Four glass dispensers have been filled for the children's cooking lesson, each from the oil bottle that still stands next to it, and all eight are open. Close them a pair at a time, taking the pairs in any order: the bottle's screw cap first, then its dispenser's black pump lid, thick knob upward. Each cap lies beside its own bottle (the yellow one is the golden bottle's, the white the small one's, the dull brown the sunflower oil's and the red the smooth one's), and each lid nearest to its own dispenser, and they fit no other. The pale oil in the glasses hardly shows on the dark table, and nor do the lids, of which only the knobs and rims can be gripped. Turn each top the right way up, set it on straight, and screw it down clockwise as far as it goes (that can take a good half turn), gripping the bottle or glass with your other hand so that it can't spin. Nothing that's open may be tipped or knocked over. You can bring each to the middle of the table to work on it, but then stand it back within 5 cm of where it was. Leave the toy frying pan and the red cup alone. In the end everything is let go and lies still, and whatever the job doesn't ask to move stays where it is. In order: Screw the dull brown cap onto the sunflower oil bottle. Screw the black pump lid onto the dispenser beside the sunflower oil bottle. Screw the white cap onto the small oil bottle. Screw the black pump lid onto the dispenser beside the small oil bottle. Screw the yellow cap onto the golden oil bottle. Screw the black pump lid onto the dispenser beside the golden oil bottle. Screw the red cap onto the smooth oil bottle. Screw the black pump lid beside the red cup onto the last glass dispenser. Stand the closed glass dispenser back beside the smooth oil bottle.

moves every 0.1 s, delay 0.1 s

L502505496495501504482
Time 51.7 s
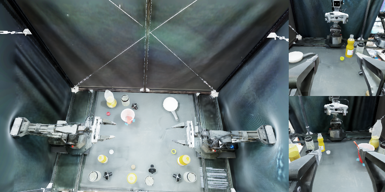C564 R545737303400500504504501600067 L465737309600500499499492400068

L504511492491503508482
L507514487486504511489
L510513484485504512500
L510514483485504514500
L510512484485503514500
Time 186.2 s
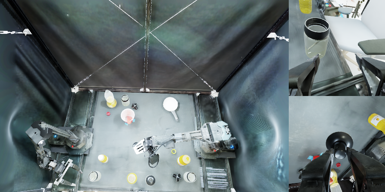C564 R497771291463593502420469448021 L407791245586533462469477408066

R496495508502492479490 L513509508509483488500
R497495508501492480490 L513508508508483489500
R498495507500492483490 L512507508507484490500
R499495506499494487490 L510505506504487493500
R500496506499496491490 L509502504501491496500
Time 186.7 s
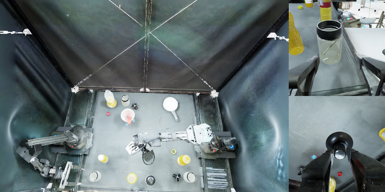C564 R494769292492600501422494438021 L412797248598518488489498401066

R500496505499497494490 L509500503500494498500
R501497505499497495490 L510500502500495499500
R501497504499497496490 L510500502499495499500
R501497505499498496490 L510499501499495499500
R501496505500498497490 L508498501498496500500
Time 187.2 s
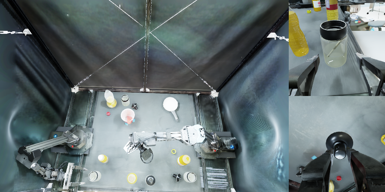C564 R494769293498600500424499435021 L415798249599515495494502400066

R501497505 L506497501498497500500
R501497504 L503497500
R502498504 L502497500
R501498504 L502496500497499501500
R501498504 L502496500497499501500
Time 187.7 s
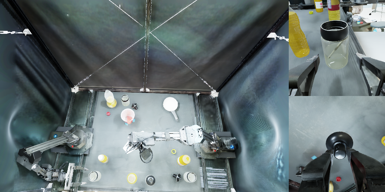C564 R494768293500600500425500434021 L416799249599514497496503400066

R501499503 L501496500
L501498500
hold
hold
hold
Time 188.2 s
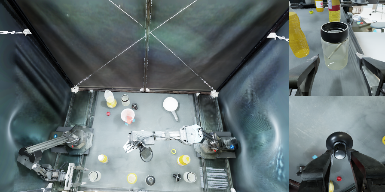C564 R494768294500600500425500434021 L417798249599515497497501400066

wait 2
R508501504 L509501502
R516502508 L517502503
R522500513 L525504503
R524499516 L528504503
R524501516 L525504502
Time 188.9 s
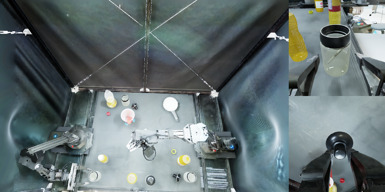C564 R500769297501600500425501433021 L422798249599515497497499400066

R525502515 L521504502
R523503513 L514504502
R521502512 L510504502
R514502508 L505503502
R507500504 L502503502
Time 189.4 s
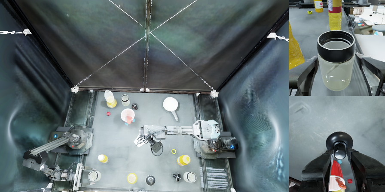C564 R509770303500600500425500433021 L430799249599515497497498400066

R502500501 L501503502502500500480
L501503502502500500480
L500503502502500500485
L500503502502500500485
L500503502502500500485
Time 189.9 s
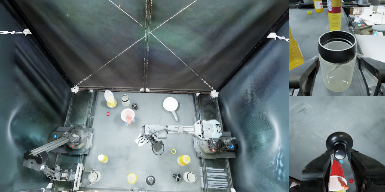C564 R510770303500600500425500434021 L430799249599515497497499400062

L500493501
L500484502
L507479503501495500490
L515478503499491500490
L527484505499484499490
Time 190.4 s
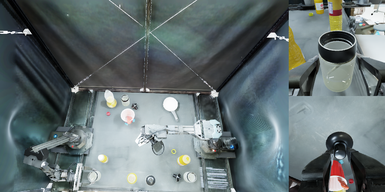C564 R510770303500600500425500434021 L431795249599515500499502400062

L533490504498480499490
L538494506498478499490
L539496507499478499490
L526496504499485499490
L526496505499486499490
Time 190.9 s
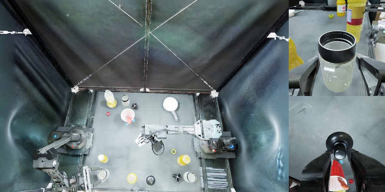C564 R510770303500600500425500434021 L447793254594516531531501405062

L530496506500485499490
L528496507500486499490
L531495512499485499490
L532495513499486499490
L532495513499487499490
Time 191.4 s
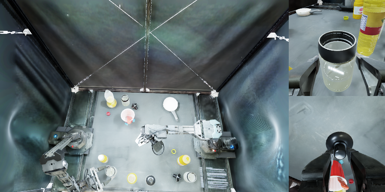C564 R510770303500600500425500434021 L458794258586516548548502412062

L533495518499487498490
L533494519499489498490
L532494519499490498490
L531494522500492498490
L531494524499494498490
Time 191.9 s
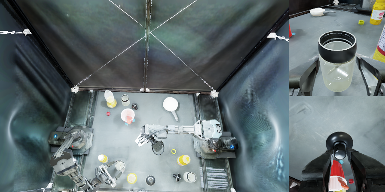C564 R510770303500600500425500434021 L471794268576515563564502423062

L529495523499496499490
L528495526
L526494528
L524493528
R490503495 L522491532
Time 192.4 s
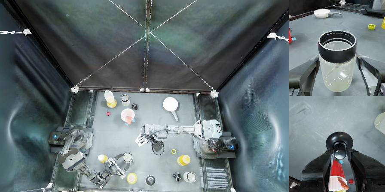C564 R510770303500600500425500434021 L482795281572516567568503427062

R480505489 L521491533499503497490
R477506487 L518491529499504497490
R472507481 L514498520499503497490
R468508478 L510505511499503497490
R471507480 L507506504499503498490
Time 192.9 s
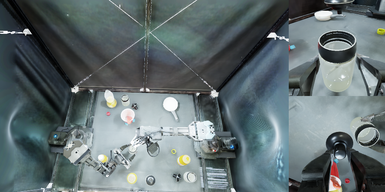C564 R502772300500600500425500434021 L489796294574516566566502425062

R475507482 L504507502
R477506484 L503505500
R479506485 L502504499
R483505487 L502504498
R488503489 L501504498
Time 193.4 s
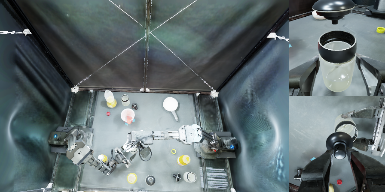C564 R492774295500600500425500434021 L490799295575515564565501424062

R493505492 L501504498
R496507493 L501503498
R497509493 L500503499
R498510494 L501503499
R499513494 L501503498
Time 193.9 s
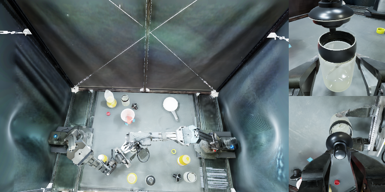C564 R490776294500600500425500434021 L490799295575514564565501424062

R499513493 L501503498
R500510493 L501503498
R500507494 L501503498
R501504494 L501503498
R501504494 L501503498
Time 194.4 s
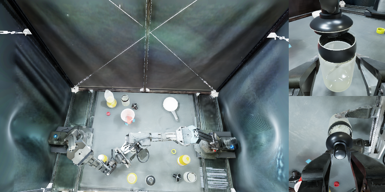C564 R489779294500600500425500434021 L490799295575514564565501424062

R501504495 L501503499
R501504494 L501503498
R500503495 L501503498
R500502497 L501503498
L500503499
L501503498
L501503498
